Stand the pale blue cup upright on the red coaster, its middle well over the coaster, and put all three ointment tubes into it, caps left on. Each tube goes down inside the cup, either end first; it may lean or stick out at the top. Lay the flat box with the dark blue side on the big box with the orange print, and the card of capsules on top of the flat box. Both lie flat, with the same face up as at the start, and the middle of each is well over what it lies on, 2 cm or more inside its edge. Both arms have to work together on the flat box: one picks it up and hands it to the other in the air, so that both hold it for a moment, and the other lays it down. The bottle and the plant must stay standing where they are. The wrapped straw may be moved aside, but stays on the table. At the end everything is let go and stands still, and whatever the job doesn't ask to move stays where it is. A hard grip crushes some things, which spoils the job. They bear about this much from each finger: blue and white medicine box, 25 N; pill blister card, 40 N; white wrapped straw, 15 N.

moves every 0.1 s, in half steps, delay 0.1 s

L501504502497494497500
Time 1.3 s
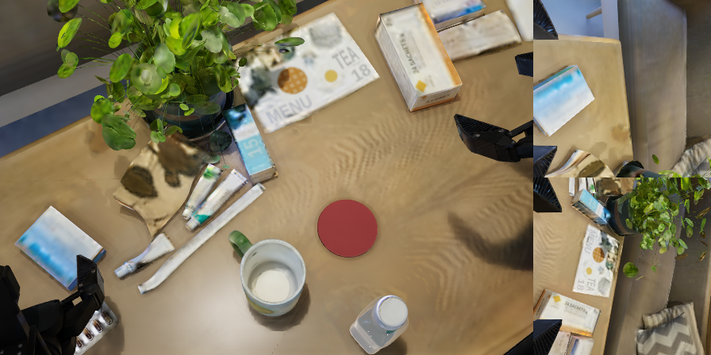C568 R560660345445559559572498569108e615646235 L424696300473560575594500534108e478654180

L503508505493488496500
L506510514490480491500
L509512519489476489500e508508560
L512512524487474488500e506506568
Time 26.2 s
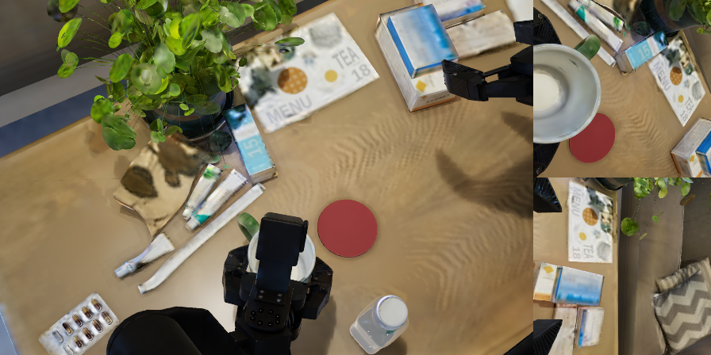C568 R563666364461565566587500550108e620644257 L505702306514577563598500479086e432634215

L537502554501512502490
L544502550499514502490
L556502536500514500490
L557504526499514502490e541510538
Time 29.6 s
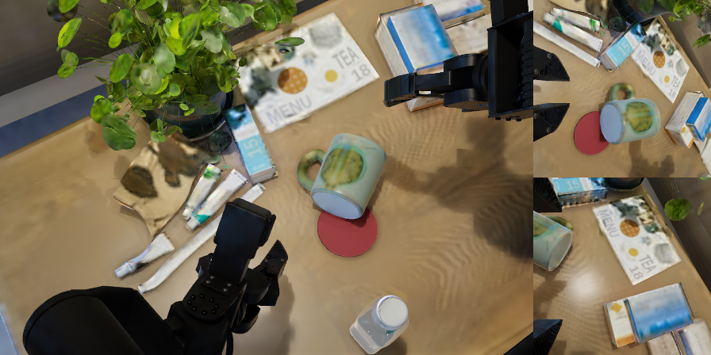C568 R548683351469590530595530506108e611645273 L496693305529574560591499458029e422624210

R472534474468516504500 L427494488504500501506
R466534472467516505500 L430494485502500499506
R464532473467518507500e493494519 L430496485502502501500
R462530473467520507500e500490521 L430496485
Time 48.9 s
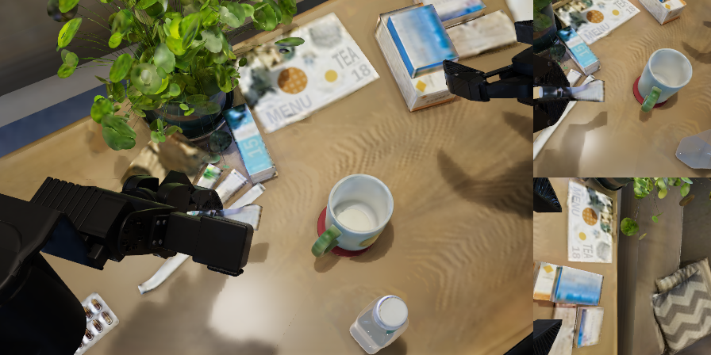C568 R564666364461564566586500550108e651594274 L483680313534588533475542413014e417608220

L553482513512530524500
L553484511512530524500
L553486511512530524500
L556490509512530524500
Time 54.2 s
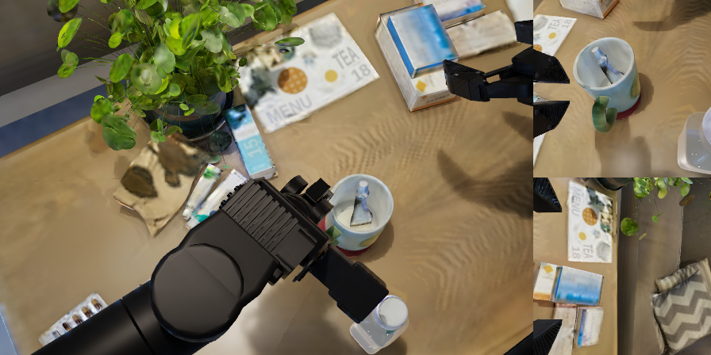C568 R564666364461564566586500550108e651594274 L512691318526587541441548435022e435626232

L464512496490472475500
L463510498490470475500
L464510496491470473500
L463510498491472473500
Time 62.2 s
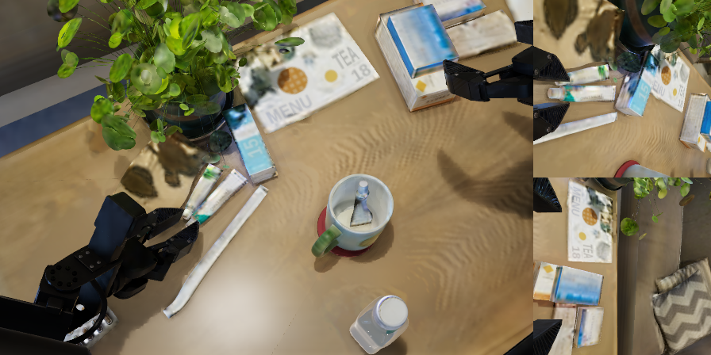C568 R564666364461564566586500550108e651594274 L469714319549564559577500436025e439642202

L502522494
L507518498
L508512500
L508508500
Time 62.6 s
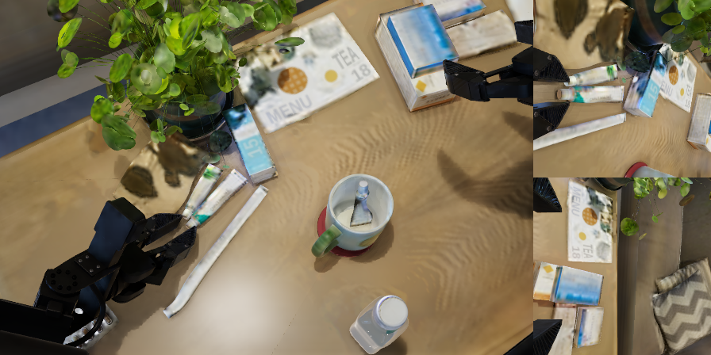C568 R564666364461564566586500550108e651594274 L469717319549564559576500436025e439642202

L512502508
L519502514
L520502516
L519502514
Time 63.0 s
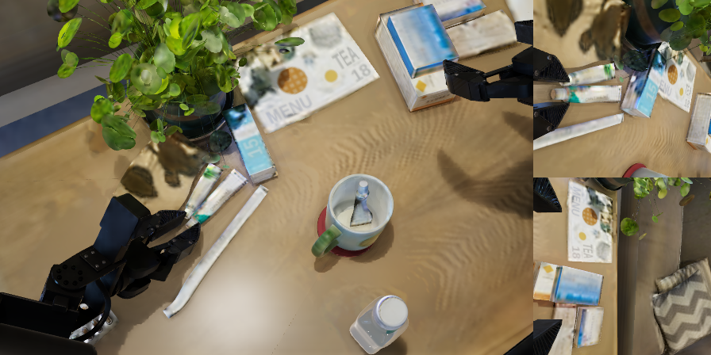C568 R564666364461564566586500550108e651594274 L471717321549564559576500435025e440643204

L516502511
L514502510
L509504505500500500486
L506504502500500500486
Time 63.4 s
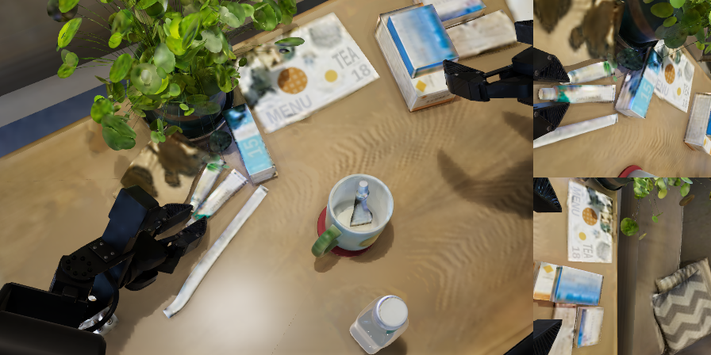C568 R564666364461564566586500550108e651594274 L473717323549564559576500435023e441643206

L505504497500500500489
L505502497500502500492
L502480492500502500492
L497460489500500500492
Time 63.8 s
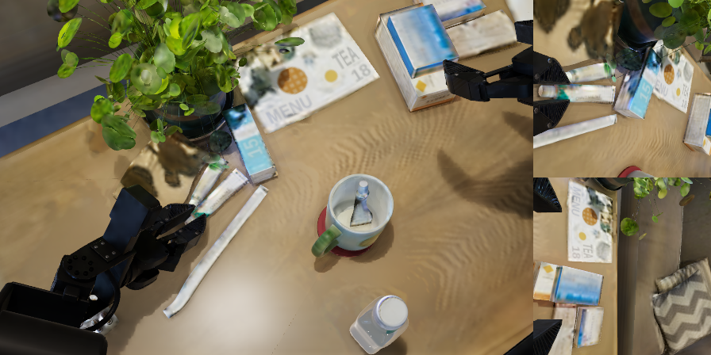C568 R564666364461564566586500550108e651594274 L473717323549564559576500435019e441643206

L493444490
L490440491
L495462496
L498484499
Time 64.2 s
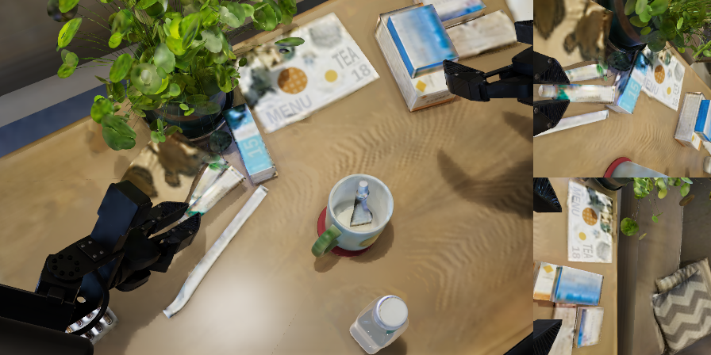C568 R564666364461564566586500550108e651594274 L471707321549564559577501436019e437641202

hold
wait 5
L507490496500506506490
L514480494503512511490
L526464489507520521490
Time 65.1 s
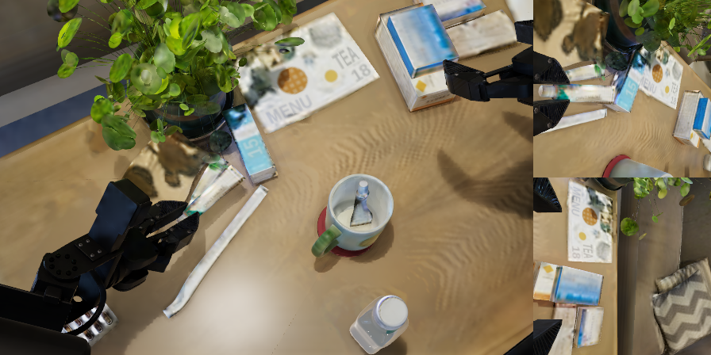C568 R564666364461564566586500550108e651594274 L472705320549565558575503434019e436640201

L531458484508524525490
L538450484507526527490
L538452482507526527490
L540450482509526527490
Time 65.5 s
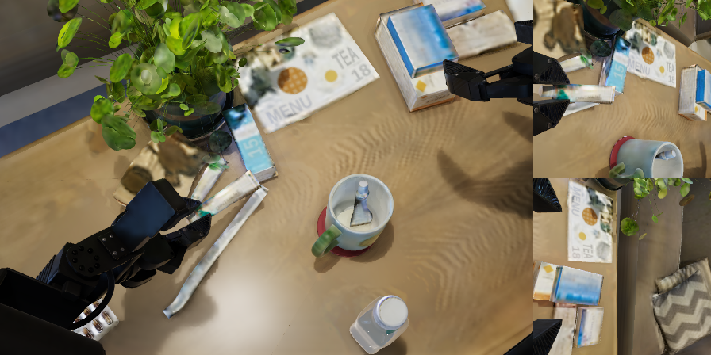C568 R564666364461564566586500550108e651594274 L478695317545572553560520422019e431635202

L538452482509526527490
L540452484507526527490
L537452485507526529490
L539454488508526529490
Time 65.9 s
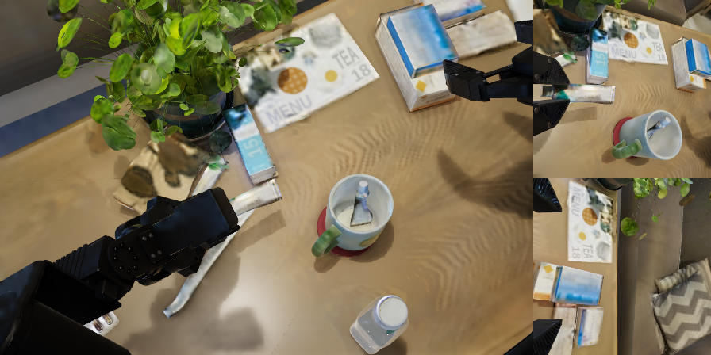C568 R564666364461564566586500550108e651594274 L484687314540577550543532416019e427631205

L539458488509528527490
L539464488507528527490
L538466492507526529490
L541468495509526527490
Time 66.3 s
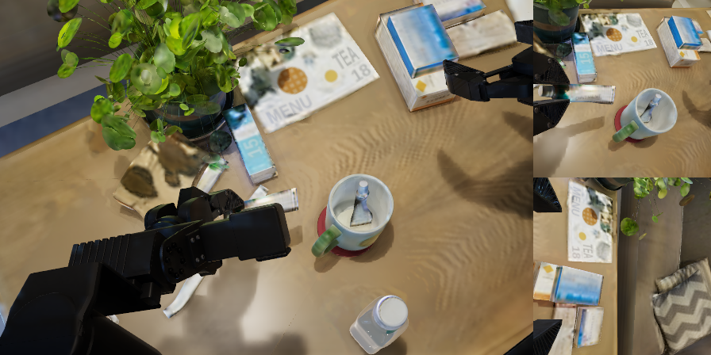C568 R564666364461564566586500550108e651594274 L490679312532582547519543412019e425626212

L541470495509528527490
L538476496507526529490
L540476499507526529490
L541480501509528527490
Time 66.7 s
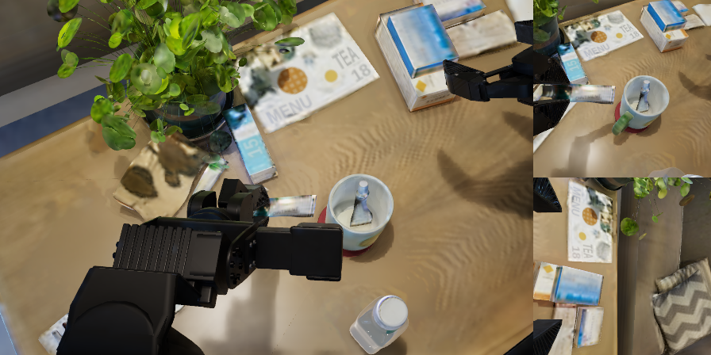C568 R564666364461564566586500550108e651594274 L497673311524585547495549413019e425621222

L539484502509528527490
L539488502507526529490
L538490506508526529490
L535492510508526529490
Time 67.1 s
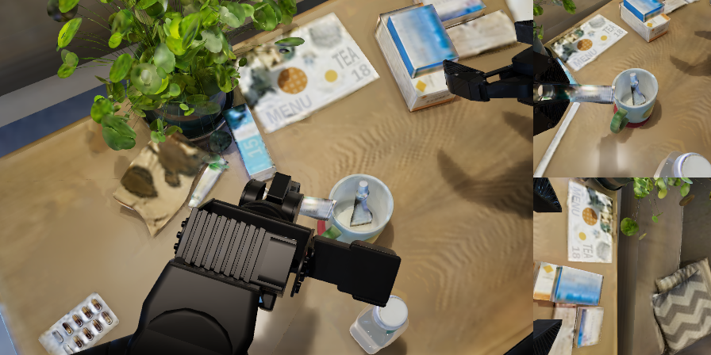C568 R564666364461564566586500550108e651594274 L505670311516586548470550419019e428615234

L535494508507526529490
L537492510508526529490
L535492510508526529490
L533494507507526529490
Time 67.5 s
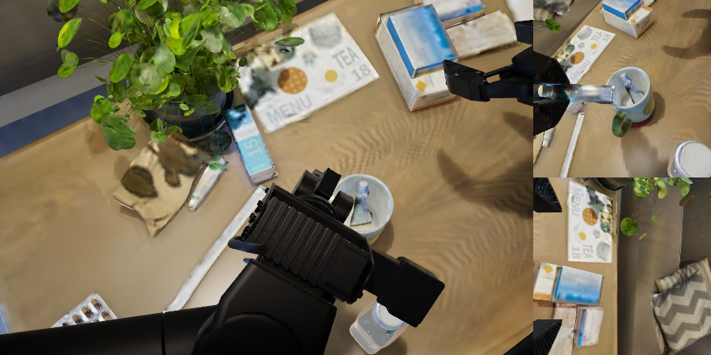C568 R564666364461564566586500550108e651594274 L512668313508586550446546429019e433608246

L533494509507524529490
L530520511507516521490e536504527
L528544510503510511490e534530512
L523566500498504506490
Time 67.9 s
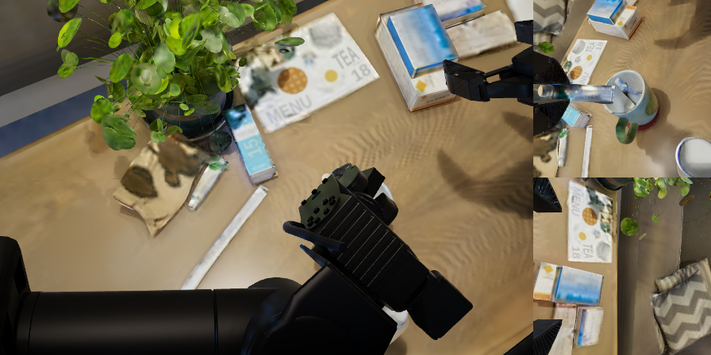C568 R564666364461564566586500550108e651594274 L518669315501584554431540440019e440605253

L522560502
L513540499
L510534501
L513534504e513534489
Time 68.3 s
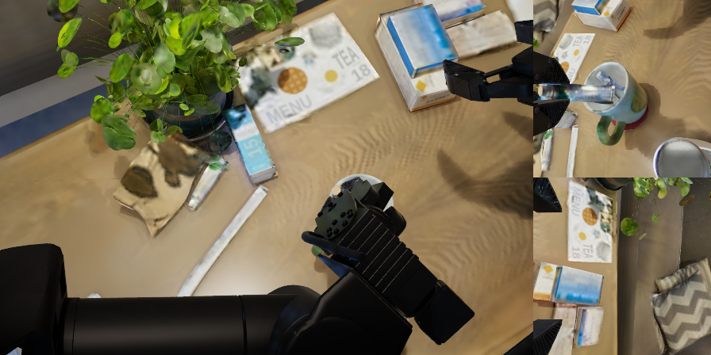C568 R564666364461564566586500550108e651594274 L522678316501584554430538440019e445611254

L513538499e514540487
L511528499
L510518503
L510514503
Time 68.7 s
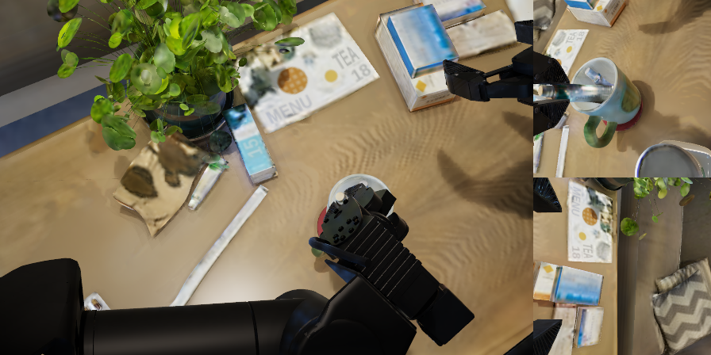C568 R564666364461564566586500550108e651594274 L524684316500585553430538440019e448616252

L508516502
L506518500e506524487
L506518500e506528485
L506518500
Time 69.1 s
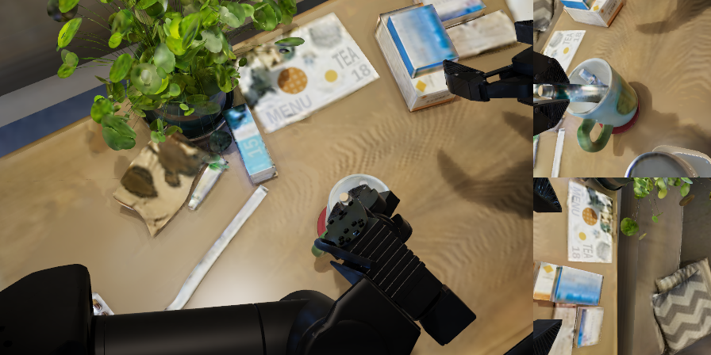C568 R564666364461564566586500550108e651594274 L525687317500584554429538441019e449619251

L503512503
L504506501500500500514
L502502501500502500507
hold
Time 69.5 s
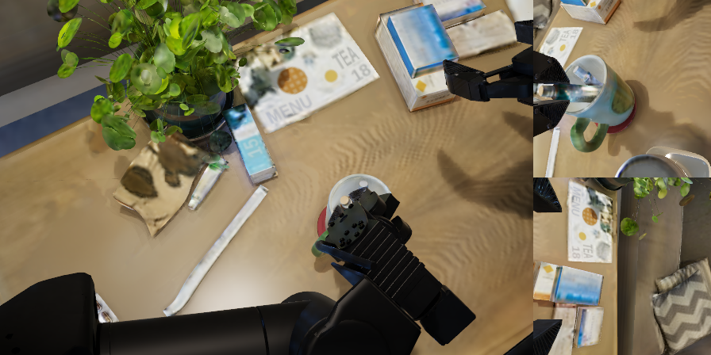C568 R564666364461564566586500550108e651594274 L526689317500585553430538440023e450621250

hold
hold
hold
hold
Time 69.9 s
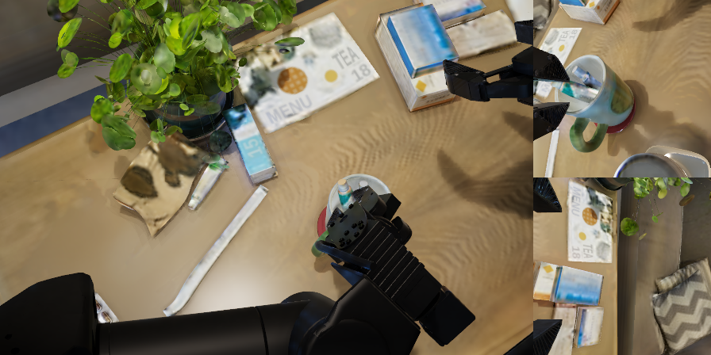C568 R564666364461564566586500550108e651594274 L526689317501585553429538440025e450621250

hold
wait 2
L498476499
L494452498
L482452503499490487500
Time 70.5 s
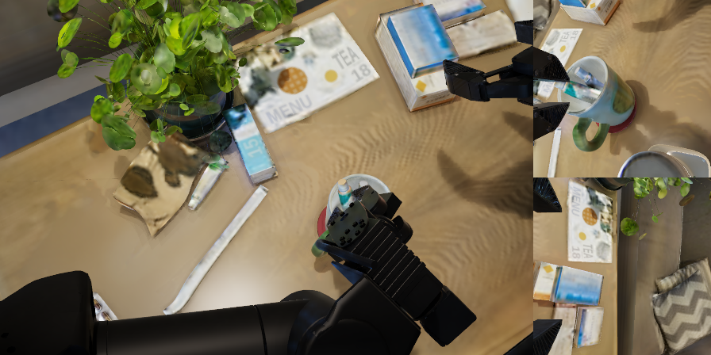C568 R564666364461564566586500550108e651594274 L525686316501585553429538440025e449621250

L469466506498480479500e466514466
L461494506497476474500e468532452
L467512505495476472500
L464524502493474471500
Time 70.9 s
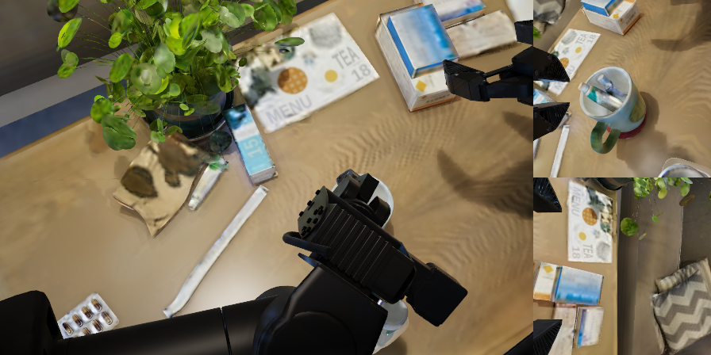C568 R564666364461564566586500550108e651594274 L519681318507585552446547431025e443623243

L465520505495474472500
L464520502495474472500
L464520502495474472500
L463520504495472472500
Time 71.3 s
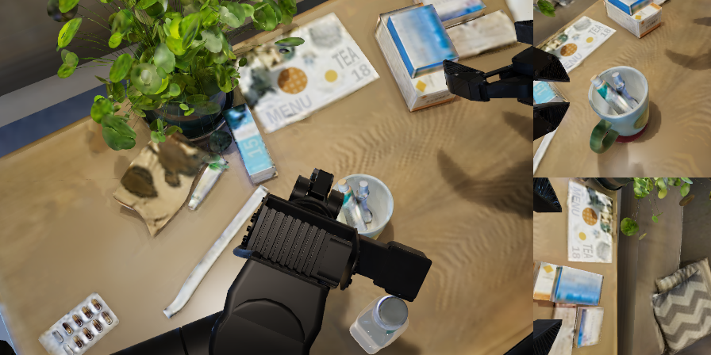C568 R564666364461564566586500550108e651594274 L513684320514584552466554423025e439628235

L465522505495472472500
L465522505496474470500
L462522504495474472500
L459522505495474472500
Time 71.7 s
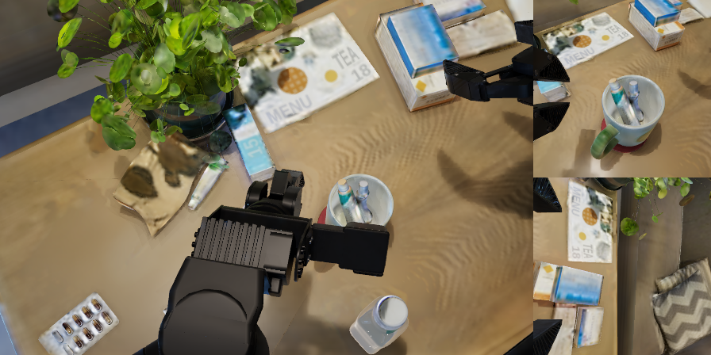C568 R564666364461564566586500550108e651594274 L505688321523581554496556417025e438634224

L463522506495474472500
L459522505495474472500
L462522504495474472500
L461524506493474471500
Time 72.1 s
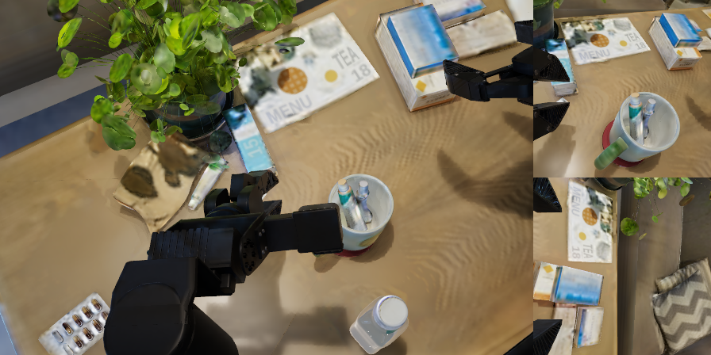C568 R564666364461564566586500550108e651594274 L498692323529577557522552418025e438638215

L463524506493474471500
L459522505495474472504
L460522503495474472500
L459524505495474474500
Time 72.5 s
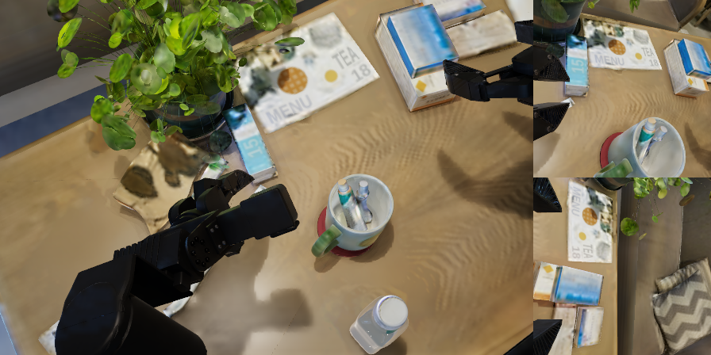C568 R564666364461564566586500550108e651594274 L491695325535572560546543422028e440642208

L461524506495474474500
L465522507495474472500
L463522506495474472500
L463522506495474472500
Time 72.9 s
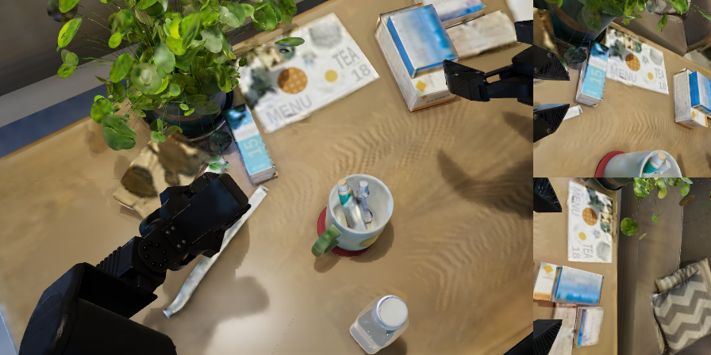C568 R564666364461564566586500550108e651594274 L483699327537567565566530431029e443645203

L463522504495474472500
L463522504495474472500
L463522506496474470500
L465524505495476472500
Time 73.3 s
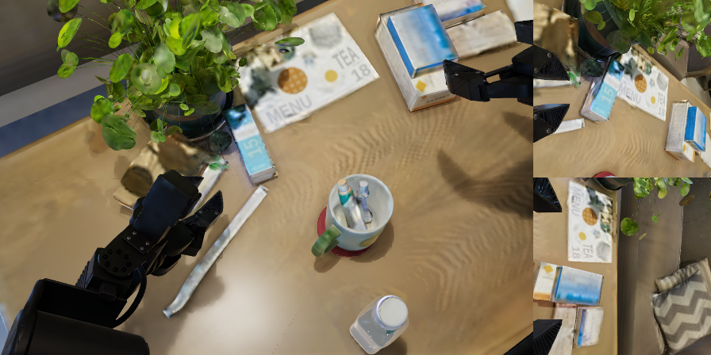C568 R564666364461564566586500550108e651594274 L477702328538562569580515442029e447647201

L470524504496478478500
L481516503498486485500
L494518500498494491500
L496520499
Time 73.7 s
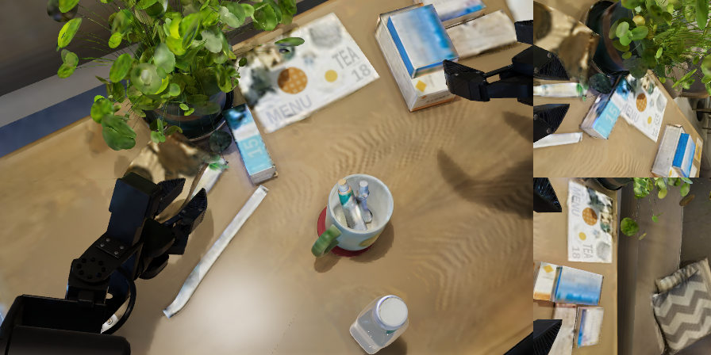C568 R564666364461564566586500550108e651594274 L472706329537558573588503453029e451649200

L501520498499498498500
L502518499
L502518499499498498500
L501518498
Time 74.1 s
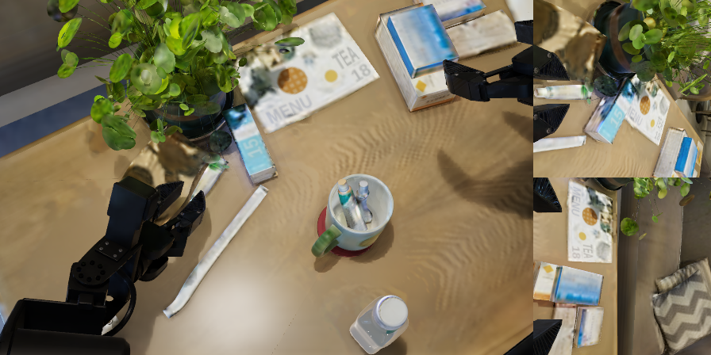C568 R564666364461564566586500550108e651594274 L471709329537557573589501454029e452649200

L501516498499498498500
L502510499
L502506499
hold
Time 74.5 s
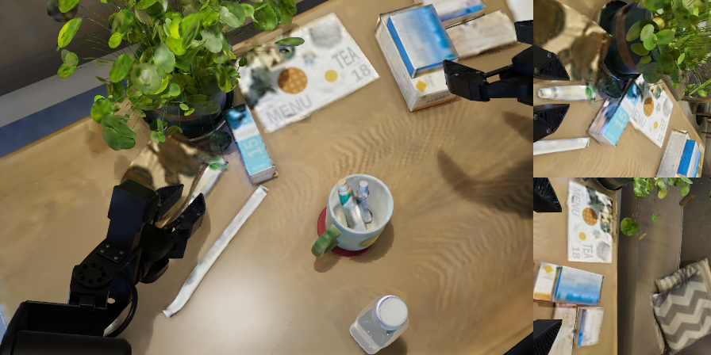C568 R564666364461564566586500550108e651594274 L471711329537557573589500455029e452650201

hold
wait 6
L510500515
L519498530
L516500523
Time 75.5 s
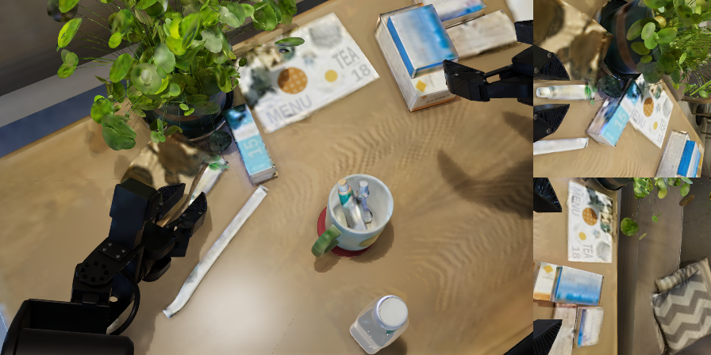C568 R564666364461564566586500550108e651594274 L472711331537557573589500455029e453650202

L507506506
L501522498500500500496
L502530499
L502532499
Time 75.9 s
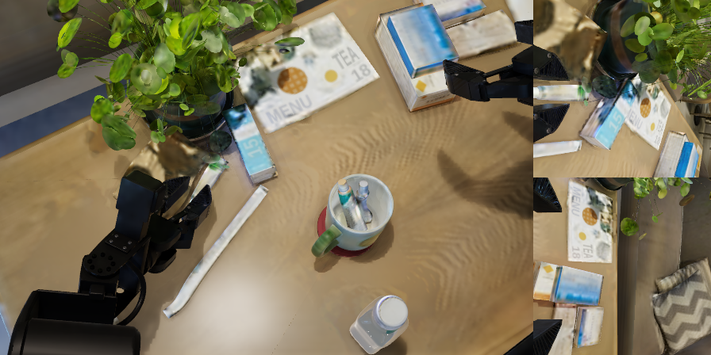C568 R564666364461564566586500550108e651594274 L473713333537557574590500455027e455650204

L504526499
L504516501
L502510499e489496503
L501508496499500502483e487494501
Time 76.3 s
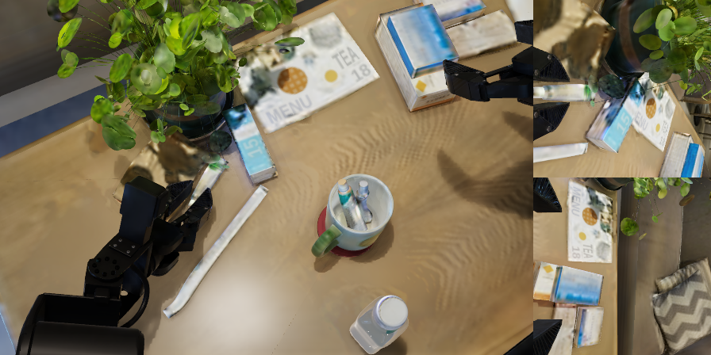C568 R564666364461564566586500550108e651594274 L473717333537556574590499456025e455651206

L499508496499500504483
L502506494498502501488
L505506495
L500482492
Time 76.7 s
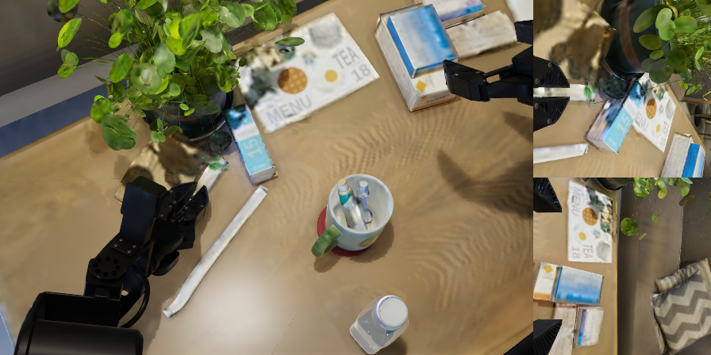C568 R564666364461564566586500550108e651594274 L473717333537556574590500455012e454650205

L499460489
L493442488
L486434490
L487458494
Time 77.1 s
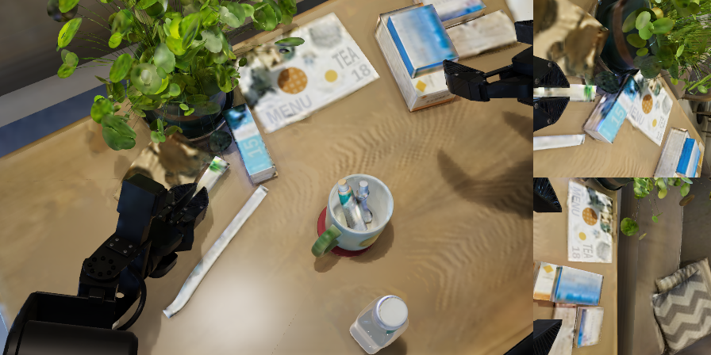C568 R564666364461564566586500550108e651594274 L473710330537558573589499455012e452649202

L496480501
L498494501
L497494503
L496494505
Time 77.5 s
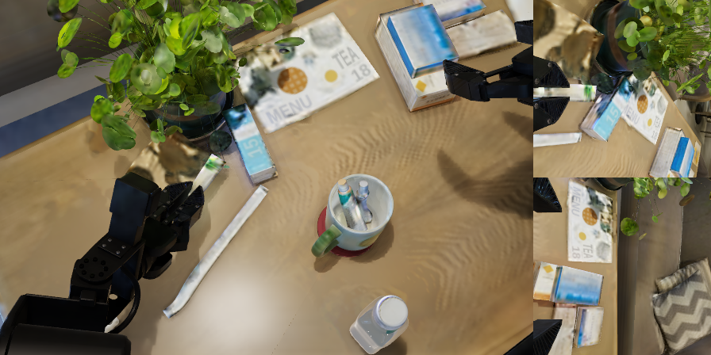C568 R564666364461564566586500550108e651594274 L473707330537557573589499455012e450649201

L496494505
L497494503
L497496503
L498496501
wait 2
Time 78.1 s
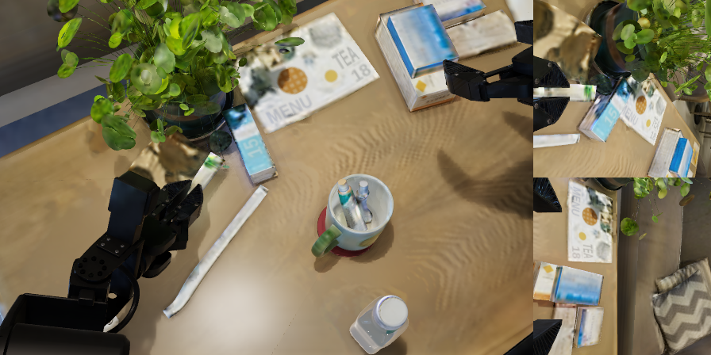C568 R564666364461564566586500550108e651594274 L472706330537557573589500455012e450649201

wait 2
L507492498500506506500
L514484494501512511500
L528474489501522517500
L533470484502530521500
L535464485504532524500
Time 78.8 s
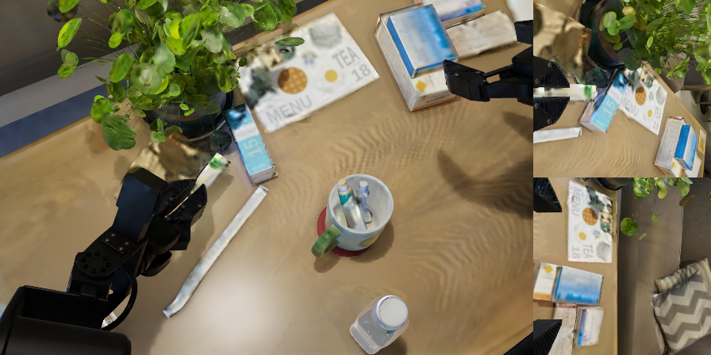C568 R564666364461564566586500550108e651594274 L475702329539560570584508446012e446647201

L535466485504532524500
L540464484504532524500
L535464485504532524500
L537464485502532523500
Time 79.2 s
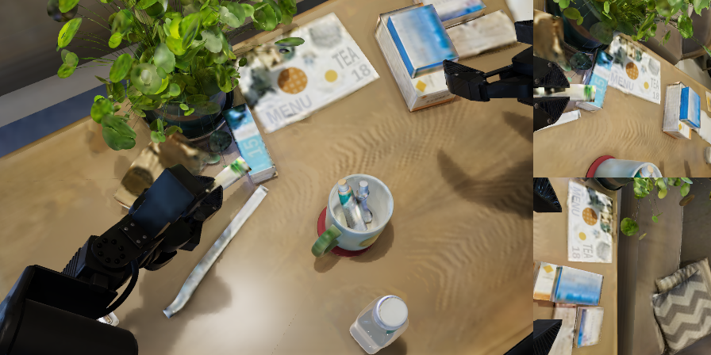C568 R564666364461564566586500550108e651594274 L481695326543565562567523430012e440642203

L535466485502530523500
L535466485504532524500
L535470485504532524500
L534470489504532524500
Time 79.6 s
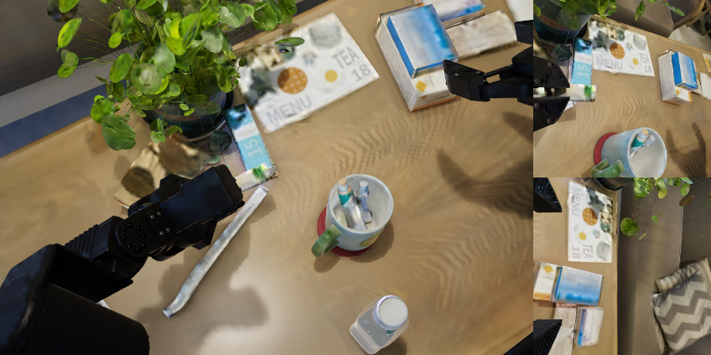C568 R564666364461564566586500550108e651594274 L488688323545571554546534418012e434637208

L536472489504532524500
L533474493503532526500
L536478491503532526500
L538478496504532524500
